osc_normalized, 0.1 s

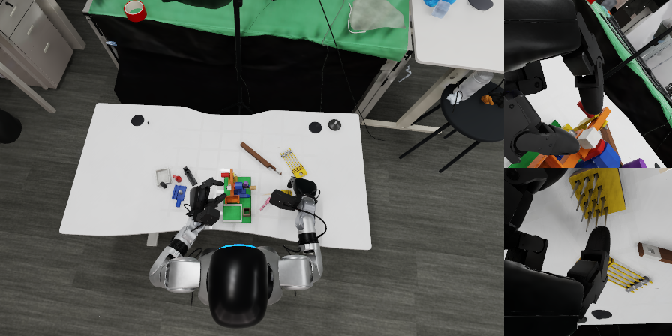R 283 -184 36, -2 25 -97, 100 2 -2, 58, tips 1 50 136, -2 119 131, -42 45 65. L 285 74 116, 41 -78 -48, -87 -17 -47, 28, tips 14 -66 127, 12 -102 132, -36 -43 61. Camera -3 -33 1091, 36 0 -93, -2 -100 0

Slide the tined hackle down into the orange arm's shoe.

[0.002, -0.006, 0.008, -0.004, -0.004, 0.001, -0.31, 0.000, 0.000, 0.000, 0.000, 0.000, 0.000, 0.000, 0.000, 0.000, 0.000, 0.000, 0.000, 0.000, 0.000, 0.000, 0.30, 0.000, 0.000, 0.000, 0.000, 0.000, 0.000, 0.000, 0.000, 0.000]
